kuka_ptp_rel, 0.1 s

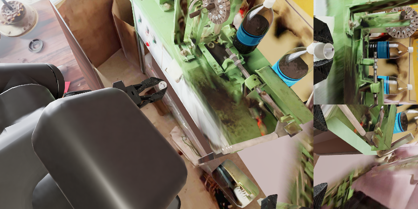R joints 20 -8 -27 -153 18 72 58, 370 -340 281, 77 20 -61, 25 -97 0, 95. L joints 42 31 -14 -116 15 -17 17, 344 201 176, 97 -16 -19, -16 -99 1, 30. Camera 108 -55 957, 20 25 -95, 78 -62 0

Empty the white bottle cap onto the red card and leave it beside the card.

L: PTP_REL {A1 2.35, A2 -0.53, A3 1.47, A4 2.13, A5 0.51, A6 -3.82, A7 0.15}
L: GRIP(19.0)
